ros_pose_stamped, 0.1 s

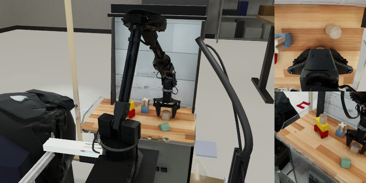R 313 -98 22, 3 0 -100, -3 -100 0, 48. Camera -488 -131 451, 90 16 -39, 18 -98 1
pose: {position: {x: 0.3134, y: -0.0983, z: 0.0224}, orientation: {x: 1.000, y: -0.017, z: 0.013, w: 0.001}}
gripper: {position: 0.0483}

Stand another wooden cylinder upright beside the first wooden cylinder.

pose: {position: {x: 0.3147, y: -0.0990, z: 0.0321}, orientation: {x: 1.000, y: -0.017, z: 0.012, w: 0.002}}
gripper: {position: 0.0493}
